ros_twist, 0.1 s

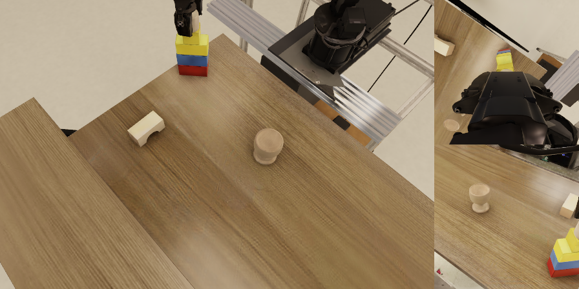R 228 -170 138, 1 -1 -100, -84 -54 0, 47. Camera 510 198 546, -32 -33 -89, -73 68 0

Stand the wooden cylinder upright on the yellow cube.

twist: {linear: {x: 0.000, y: -0.001, z: 0.019}, angular: {x: -0.01, y: 0.00, z: 0.03}}
gripper: {position: 0.050}
